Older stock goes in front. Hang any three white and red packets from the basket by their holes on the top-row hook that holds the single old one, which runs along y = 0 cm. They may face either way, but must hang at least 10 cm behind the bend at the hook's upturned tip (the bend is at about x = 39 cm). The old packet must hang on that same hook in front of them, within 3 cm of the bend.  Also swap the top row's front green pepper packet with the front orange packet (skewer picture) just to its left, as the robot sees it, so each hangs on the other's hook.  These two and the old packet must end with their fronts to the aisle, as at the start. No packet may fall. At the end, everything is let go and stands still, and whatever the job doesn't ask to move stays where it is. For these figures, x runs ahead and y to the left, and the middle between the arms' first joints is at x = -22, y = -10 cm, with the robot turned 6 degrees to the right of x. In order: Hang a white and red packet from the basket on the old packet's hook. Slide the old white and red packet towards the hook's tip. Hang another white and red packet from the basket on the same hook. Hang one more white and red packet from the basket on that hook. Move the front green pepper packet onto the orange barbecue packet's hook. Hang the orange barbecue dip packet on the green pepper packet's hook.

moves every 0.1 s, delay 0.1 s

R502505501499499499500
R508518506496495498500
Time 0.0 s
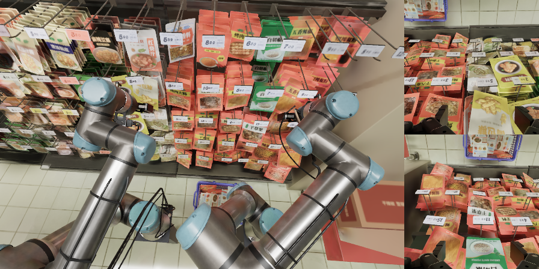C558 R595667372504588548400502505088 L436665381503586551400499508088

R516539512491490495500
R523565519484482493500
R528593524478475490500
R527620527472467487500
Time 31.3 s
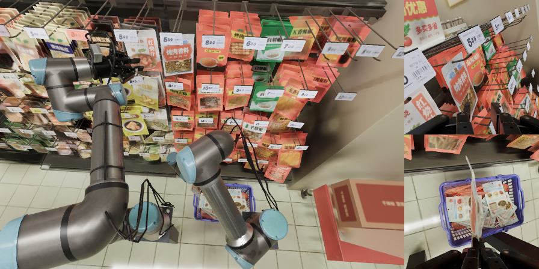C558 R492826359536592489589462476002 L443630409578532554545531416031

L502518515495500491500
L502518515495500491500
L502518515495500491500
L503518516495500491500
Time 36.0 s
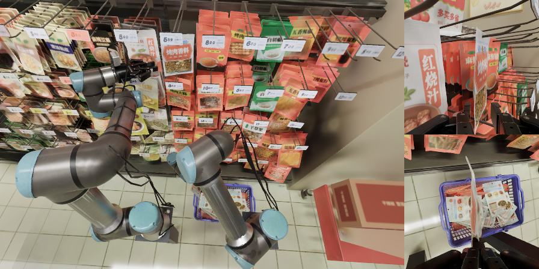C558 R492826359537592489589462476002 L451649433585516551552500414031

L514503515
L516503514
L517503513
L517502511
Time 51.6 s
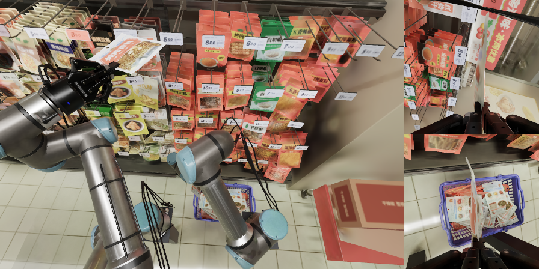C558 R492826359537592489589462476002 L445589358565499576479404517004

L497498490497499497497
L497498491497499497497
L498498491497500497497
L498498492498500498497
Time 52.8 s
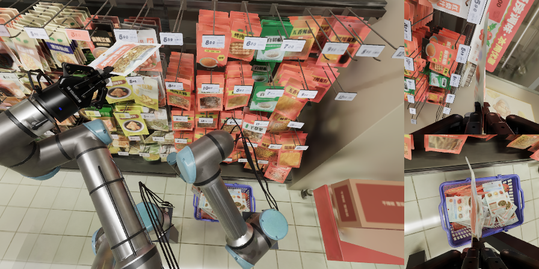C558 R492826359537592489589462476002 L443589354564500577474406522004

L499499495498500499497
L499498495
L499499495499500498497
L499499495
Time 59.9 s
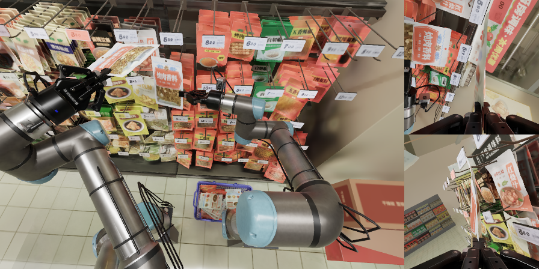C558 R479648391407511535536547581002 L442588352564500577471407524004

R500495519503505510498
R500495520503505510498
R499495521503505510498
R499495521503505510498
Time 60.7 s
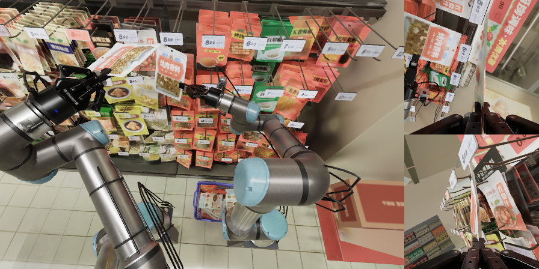C558 R479645401410495542535548580002 L442588352564500577471407524004

R500497512
R500498511
R500499511
R500499509
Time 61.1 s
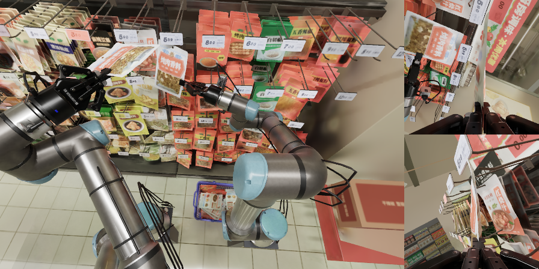C558 R479645404410494543535549580002 L442588352564500577471407524004

R500499508
R500500508
R501500508
R501500507
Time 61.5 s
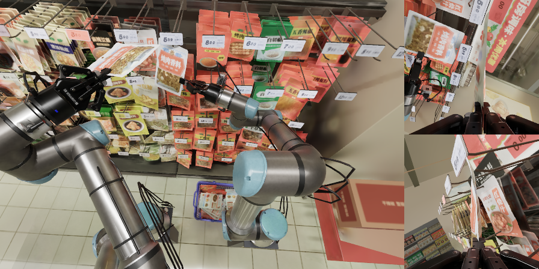C558 R479645406410494543535549580002 L442588352564500577471407524004

R501500507499500500498
R501501506
R501501505499499499498
R501501505
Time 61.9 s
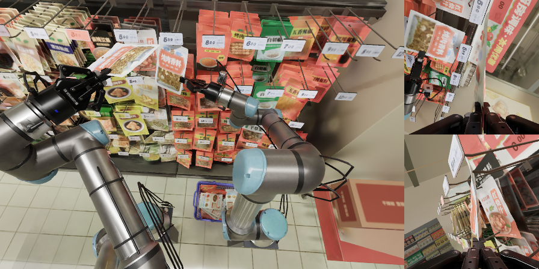C558 R479645408410494543535549580002 L442588352564500577471407524004

R502502505
R502502504
R501501503499499499498
R501501503
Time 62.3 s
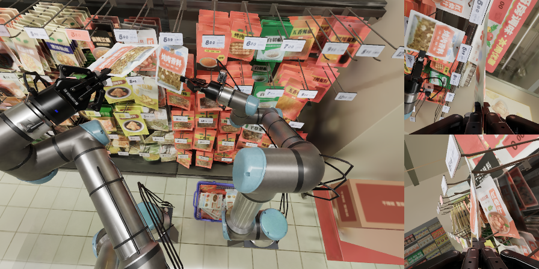C558 R480645409410495542535549580002 L442588352564500577471407524004

R501501503
R501501504
R501501504499500499498
R502501504
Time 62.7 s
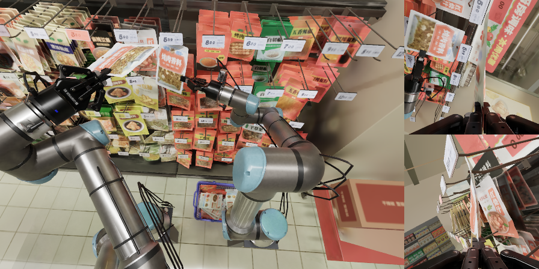C558 R480645410409496542535549580002 L442588352564500577471407524004

R502501504
R502501503499499499498
R501501502
hold
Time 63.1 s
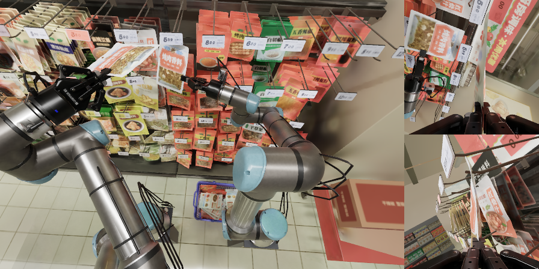C558 R480645411409497542535550579002 L442588352564500577471407524004

hold
hold
hold
hold
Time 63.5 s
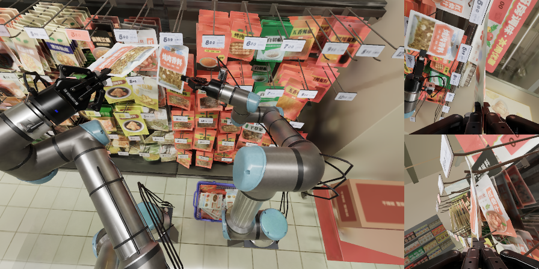C558 R480646411409497541535550580002 L442588352564500577471407524004

hold
R502501504498499499498
R504501509496498498498
R504501514495498498498
R504501519494498498498
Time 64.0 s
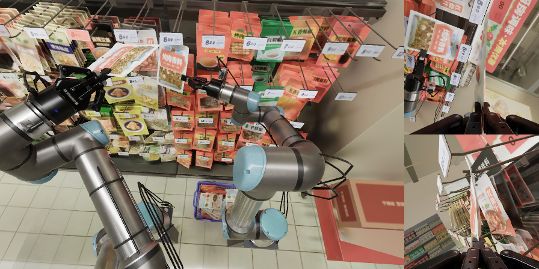C558 R481646412408499540534551579002 L442588352564500577471407524004

R503500517495499499498
R502500519495499500498
R502500520495499500498
R501500517496499500498
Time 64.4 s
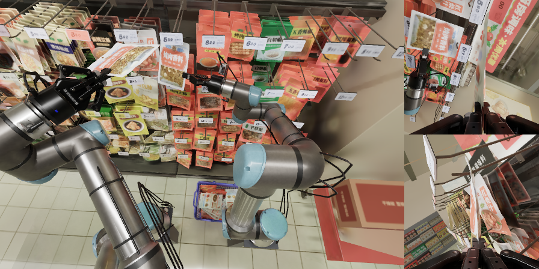C558 R482646416408502539534554577002 L442588352564500577471407524004

R501500513
R501500508
R501500504499500500526
R500500502500500500526
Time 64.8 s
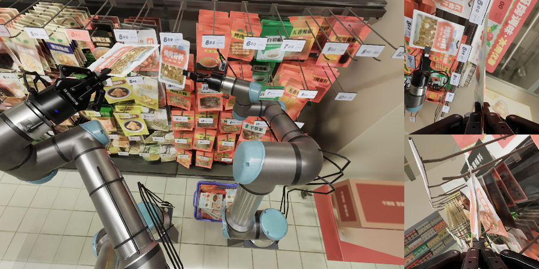C558 R482646420408503539533556576002 L442588352564500577471407524004

R500500501500500500526
R500500501500500500526
R500500500500500500520
hold
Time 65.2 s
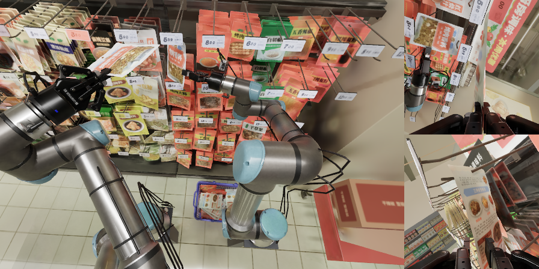C558 R482646420408503539533556576026 L442588352564500577471407524004

hold
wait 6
R506500499
R512499498
R517499497
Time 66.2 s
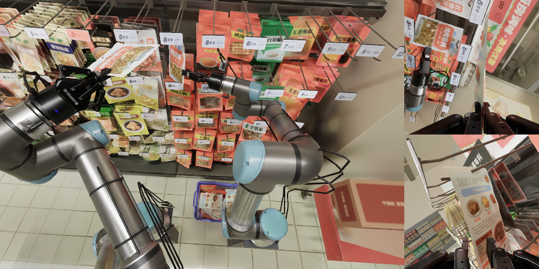C558 R483646420408503539533556576028 L442588352564500577471407524004

R521499496
R519500496
R516500492
R514500487
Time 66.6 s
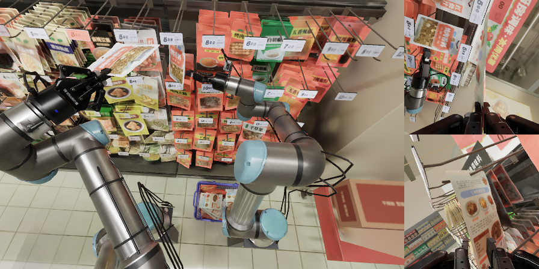C558 R487646419408503539533556576028 L442588352564500577471407524004

R512500483
R511500481
R511500480
R510500480
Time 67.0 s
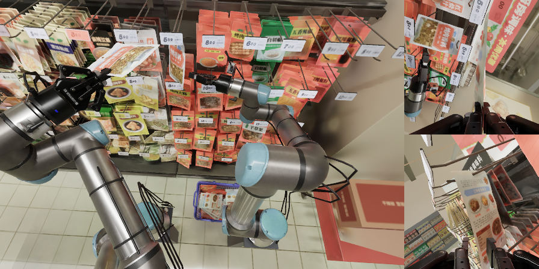C558 R490646415408503539533556576028 L442588352564500577471407524004

R509500482
R508499484
R506500485
R506500486
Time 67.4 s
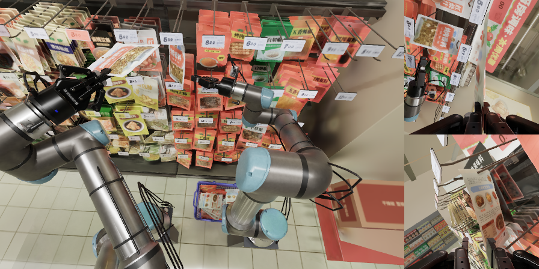C558 R492646410408503539533556576028 L442588352564500577471407524004

R505500487
R504500488
R504500489
R503500490
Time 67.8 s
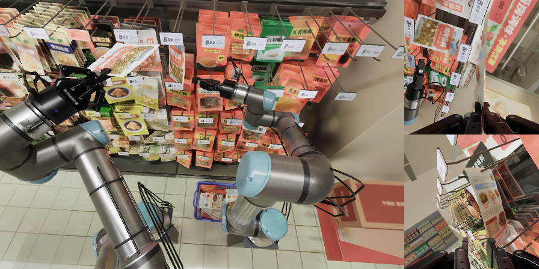C558 R493646407408503539533556576028 L442588352564500577471407524004

R503500491
R503500492
R503500493
R503500494
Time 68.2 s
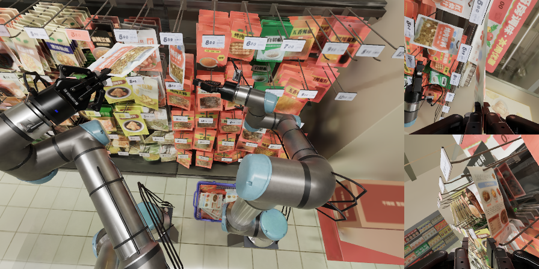C558 R494646405408503539533556576028 L442588352564500577471407524004

R502500495
R502500495
R502500496
R501500496
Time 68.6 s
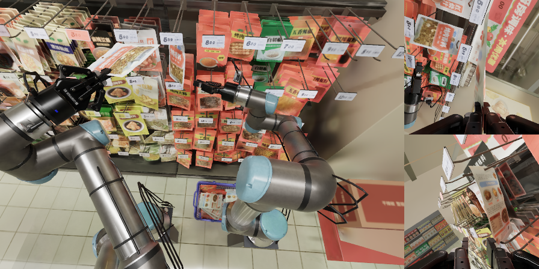C558 R495646404408503539533556576028 L442588352564500577471407524004

R501500496
R501500496
R501500496
R502500496
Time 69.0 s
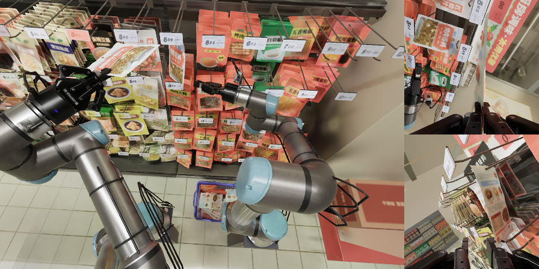C558 R495646403408503539533556576028 L442588352564500577471407524004

R502500496
R502500496
R501500496
R501500497
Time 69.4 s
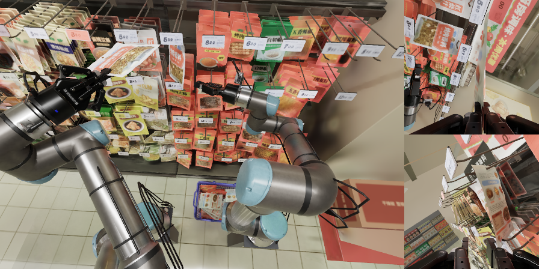C558 R495646401408503539533556576028 L442588352564500577471407524004

R501500498
hold
hold
hold
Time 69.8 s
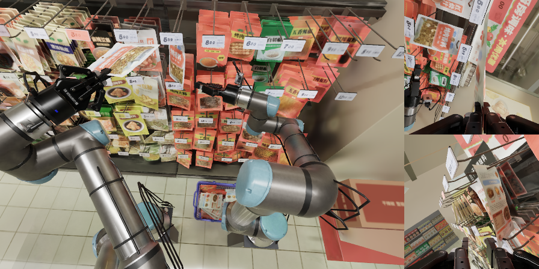C558 R496646401408503539533556576028 L442588352564500577471407524004

hold
R495515502494500502500
R482557504478499505500
R462617499456498508500
R464610498459498507500
R447661478440497507500
R458627477452498505500
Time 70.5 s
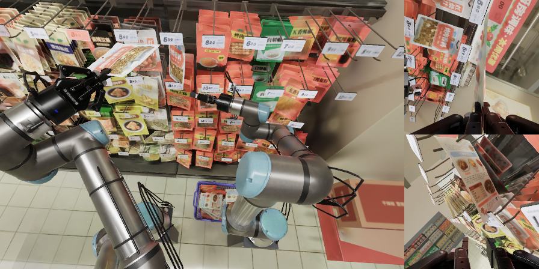C558 R488669401407508535528579555028 L442588352564500577471407524004

R468596479464498503500
R457634451449498501500
R466605457460498500500
R454652418440498497500
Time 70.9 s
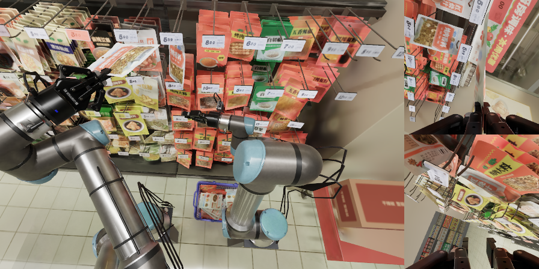C558 R478699394406518528525595521028 L442588352564500577471407524004

R465620430453498496500
R474590443464499497500
R474605416456498493500
R481579433466499494500
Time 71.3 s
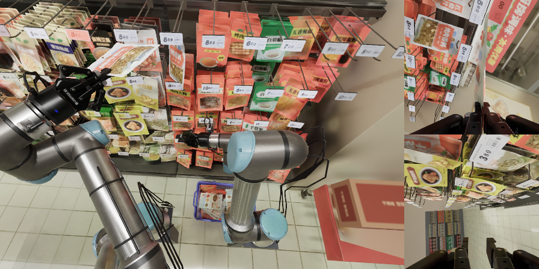C558 R471724380406528519526596488028 L442588352564500577471407524004

R482594409459498491500
R486582414463498491500
R491561432472499493500
R495540454481499495500
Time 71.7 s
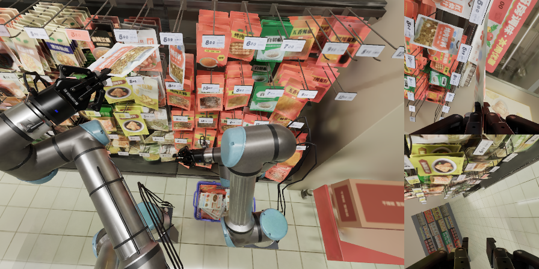C558 R466747358408539505533584456028 L442588352564500577471407524004

R498522474489500497500
R499511487495500499500
R499505494
R499503497
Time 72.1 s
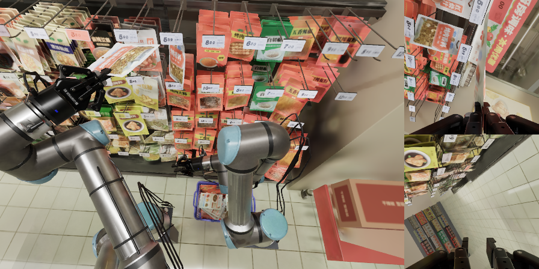C558 R465752352409541502535579449028 L442588352564500577471407524004

hold
hold
hold
hold
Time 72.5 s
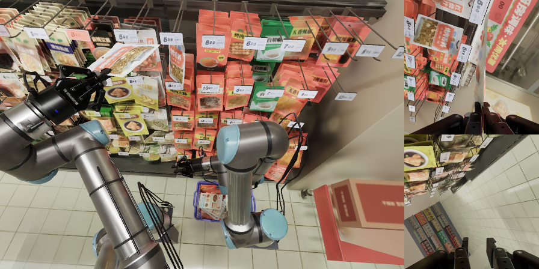C558 R465753351409541501535579449028 L442588352564500577471407524004

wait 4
R501502502500500499500
R502512505500500496500
R503528509501500493500
R505547514501501488500
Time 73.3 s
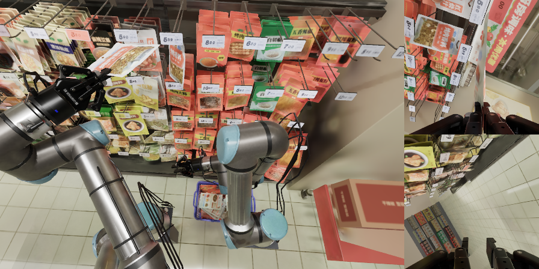C558 R465754352410543502536578449028 L442588352564500577471407524004

R508568518502501483500
R513589521503501477500
R519607522503500472500
R526623521504499468500
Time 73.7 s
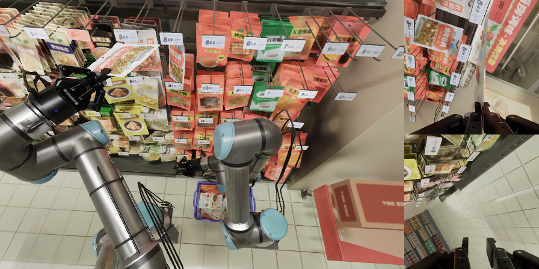C558 R467772357417556503547573450028 L442588352564500577471407524004

R522599515503498474500
R529608512503497472500
R537617508504496468500
R548634505505494463500
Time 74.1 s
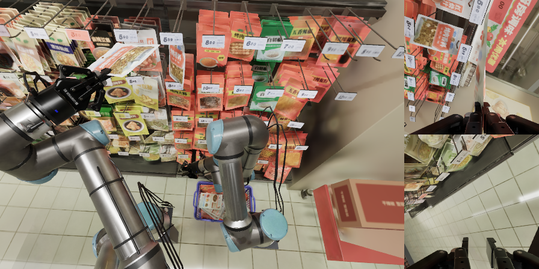C558 R474798361433574504564560453028 L442588352564500577471407524004

R541608502504495470500
R550614498504493467500
R559617493504491464500
R549593493503493471500
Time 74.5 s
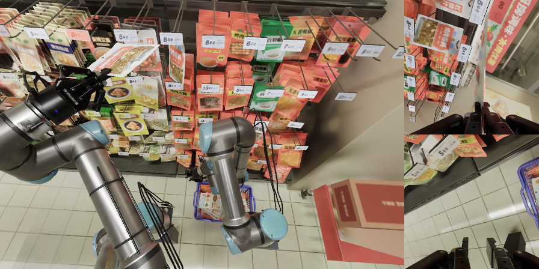C558 R485827362457590504581541459028 L442588352564500577471407524004

R559600488503491467500
R568602483504489465500
R579607478504487460500
R564584480503489468500
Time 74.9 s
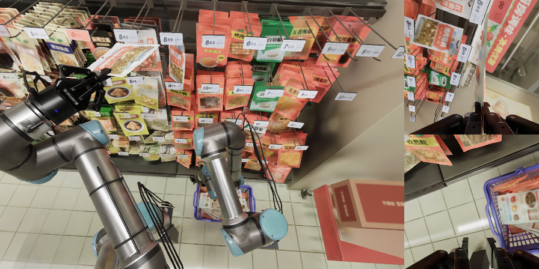C558 R497849360480598504591521465028 L442588352564500577471407524004

R569580477503487467500
R572574475503487467500
R578572472503485465500
R581567470502484464500
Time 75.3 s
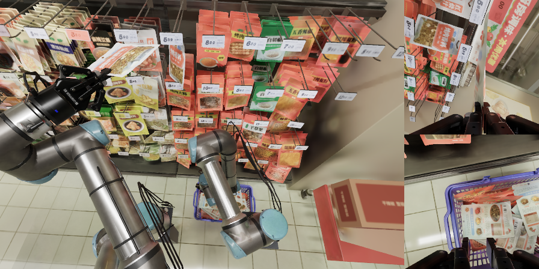C558 R517872354511599507597491477028 L442588352564500577471407524004

R579559469502485465500
R572548471502486468500
R562538474502488473500
R550528478501490478500
